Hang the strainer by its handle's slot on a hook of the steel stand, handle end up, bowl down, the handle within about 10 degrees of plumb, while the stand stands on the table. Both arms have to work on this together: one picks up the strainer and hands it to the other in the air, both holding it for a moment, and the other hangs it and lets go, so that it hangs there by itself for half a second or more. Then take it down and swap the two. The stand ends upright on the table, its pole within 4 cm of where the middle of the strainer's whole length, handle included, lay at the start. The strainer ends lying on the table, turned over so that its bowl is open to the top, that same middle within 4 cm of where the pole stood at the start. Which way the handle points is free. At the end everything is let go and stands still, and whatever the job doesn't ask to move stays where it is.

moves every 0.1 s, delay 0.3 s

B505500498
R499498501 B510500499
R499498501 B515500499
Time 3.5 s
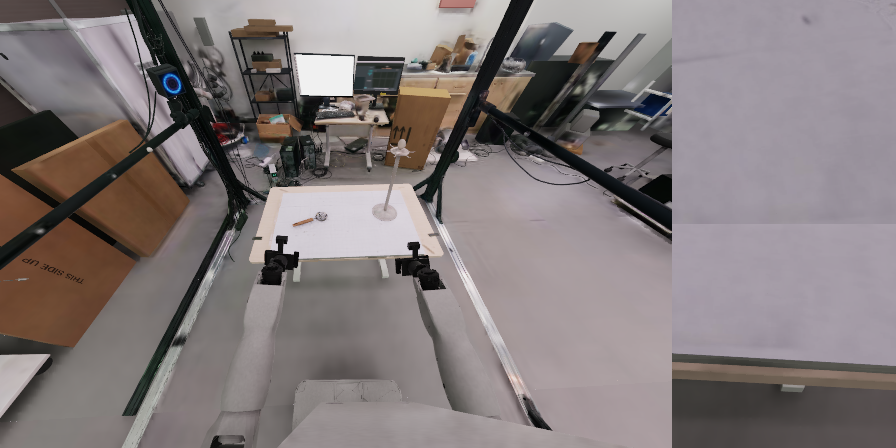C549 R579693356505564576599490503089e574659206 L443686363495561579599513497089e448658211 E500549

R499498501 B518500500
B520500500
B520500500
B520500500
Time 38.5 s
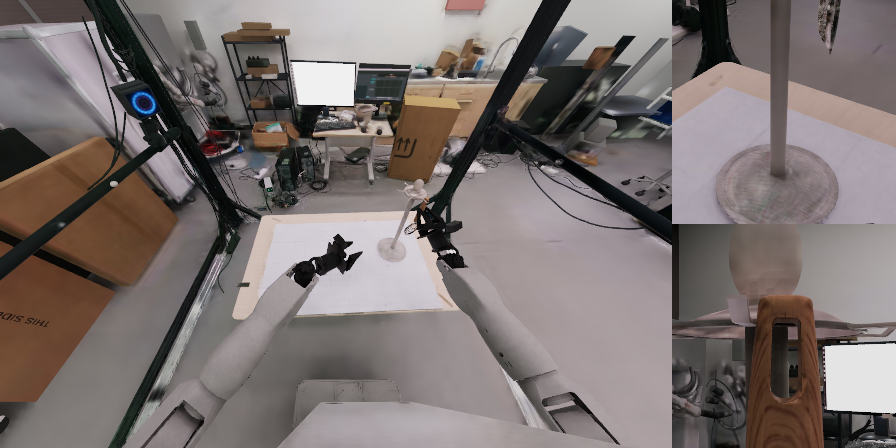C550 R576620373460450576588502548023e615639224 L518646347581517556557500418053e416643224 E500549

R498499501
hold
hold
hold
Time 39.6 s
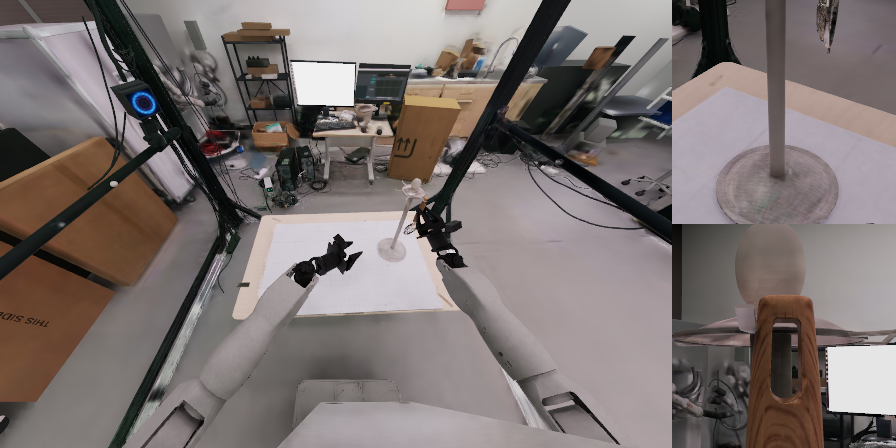C550 R575618371458449575587501549023e616639223 L518646347581517556557500418053e416643224 E500549

R502496484
R501496490e497502489
R501497493e495502491
R500496492
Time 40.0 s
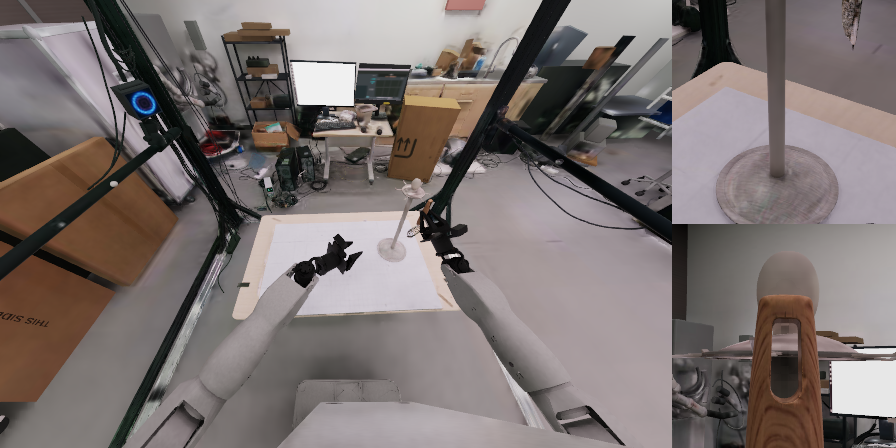C550 R576617366458449575587501549023e618639219 L518646347581517556557500418053e416643224 E500549

R498498493
R498501498
R499501503
R499500504
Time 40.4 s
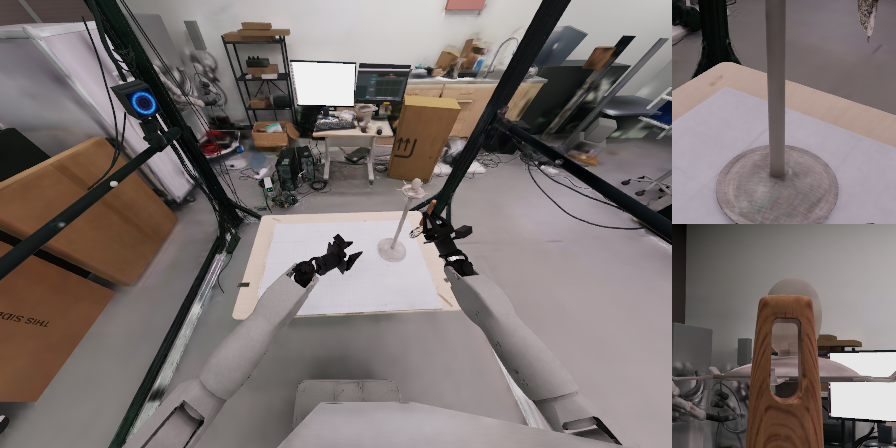C550 R576615363458449575587501549023e618639216 L518646347581517556557500418053e416643224 E500549

R498500504
R497499505
R498498505
R498498505
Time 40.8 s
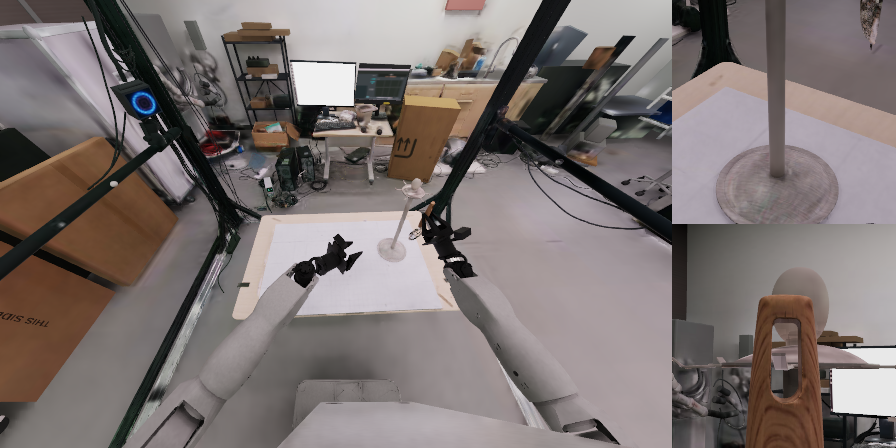C550 R576617364458450576587501549023e617639216 L518646347581517556557500418053e416643224 E500549

R498499505
R499499503
R500499501
hold
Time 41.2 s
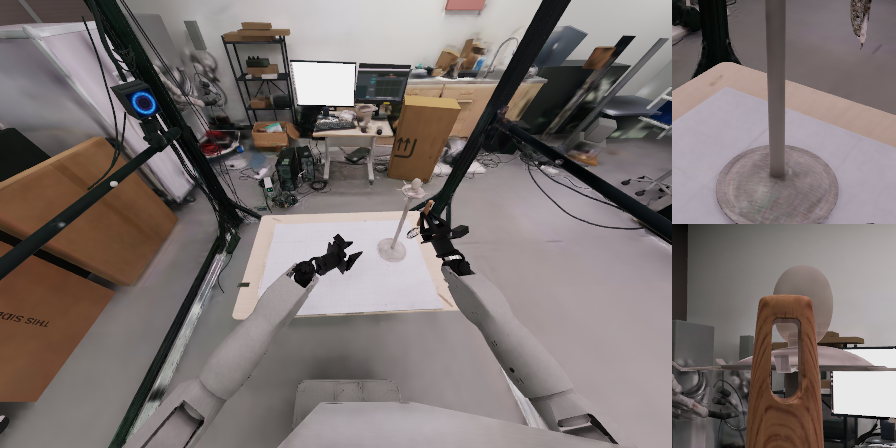C550 R575617366458450576587501549023e617640217 L518646347581517556557500418053e416643224 E500549

hold
R500499501
R499499502
R498499502
R498498502
R498499502
R498499502
R499499501
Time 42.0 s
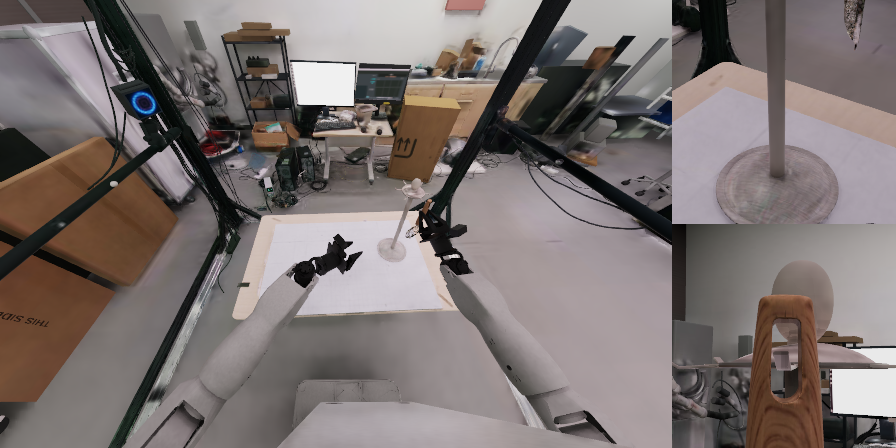C550 R575617367458450576587501549023e616640218 L518646347581517556557500418053e416643224 E500549

hold
hold
hold
R499499502
